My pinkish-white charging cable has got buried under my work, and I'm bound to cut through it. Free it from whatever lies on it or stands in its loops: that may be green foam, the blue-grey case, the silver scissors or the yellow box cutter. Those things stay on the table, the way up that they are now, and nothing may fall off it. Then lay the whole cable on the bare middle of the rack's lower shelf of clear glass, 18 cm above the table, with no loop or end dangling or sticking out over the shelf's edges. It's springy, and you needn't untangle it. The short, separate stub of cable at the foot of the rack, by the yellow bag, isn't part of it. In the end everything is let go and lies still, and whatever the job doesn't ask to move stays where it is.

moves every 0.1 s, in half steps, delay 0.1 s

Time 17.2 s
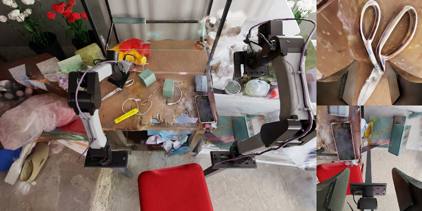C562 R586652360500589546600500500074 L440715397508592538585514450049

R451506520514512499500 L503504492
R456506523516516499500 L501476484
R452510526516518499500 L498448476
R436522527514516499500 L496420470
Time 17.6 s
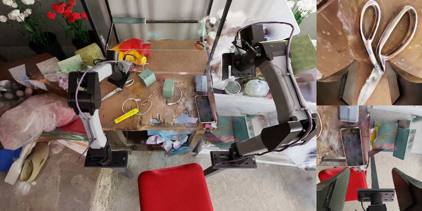C562 R576655362502587549600499499074 L440715396508592538585514449049

R451514522512512499500 L498420474
R456516527512516499500 L502406474506506498500
R450526532512516497500 L504400470512510495500
R430536533510514497500 L505396458512514493500
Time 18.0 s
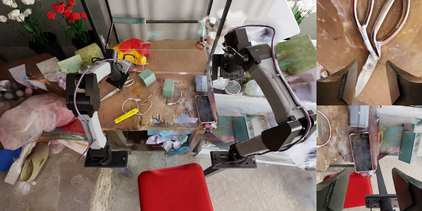C562 R566658364503585553600499496074 L439710391507594533585512448049

R450530528508512497500 L505418462510512493500
R452526530510516499500 L508448441505518492500
R450526532512516499500 L512474421503524490500
R432532533512514499500 L517480402505528486500
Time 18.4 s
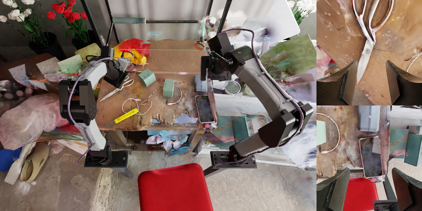C562 R556663367504584555600499494074 L440701385512593536582511443049

R450530526510512497500 L515470437509522487500
R452530528510514497500 L518462446515524487500
R448528530512514497500 L520466442515528487500
R430532533512514499500 L522476420513532485500
